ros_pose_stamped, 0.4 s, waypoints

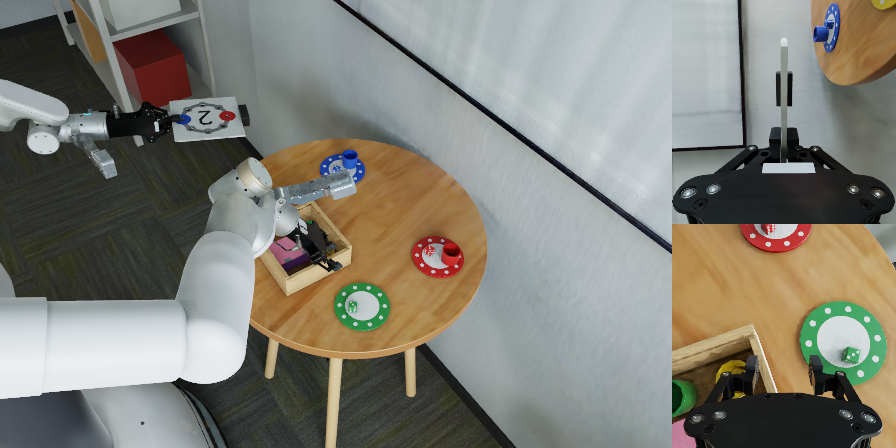R 561 -62 81, 56 -20 -81, -31 -95 2, 42. L 426 375 149, 96 -25 -9, -9 2 -100, 4. Camera 223 -614 911, 35 56 -75, 86 -51 2
right_pose: {position: {x: 0.5612, y: -0.0620, z: 0.0807}, orientation: {x: 0.939, y: -0.148, z: 0.305, w: 0.059}}
right_gripper: {position: 0.0418}
left_pose: {position: {x: 0.4261, y: 0.3752, z: 0.1491}, orientation: {x: -0.454, y: 0.584, z: -0.533, w: 0.411}}
left_gripper: {position: 0.0040}

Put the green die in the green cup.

right_pose: {position: {x: 0.5520, y: -0.0980, z: 0.0744}, orientation: {x: 0.915, y: -0.230, z: 0.321, w: 0.086}}
right_gripper: {position: 0.0420}
left_pose: {position: {x: 0.4260, y: 0.3752, z: 0.1488}, orientation: {x: -0.454, y: 0.584, z: -0.533, w: 0.411}}
left_gripper: {position: 0.0000}
